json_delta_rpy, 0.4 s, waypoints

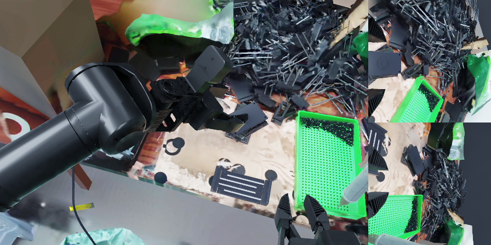R 315 -202 140, 89 -13 -43, -14 -99 0, 33. L 539 -120 127, 33 -70 -63, -90 -43 0, 70. Camera 155 17 770, 48 -3 -88, -7 -100 0

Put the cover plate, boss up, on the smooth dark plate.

{"done": true}
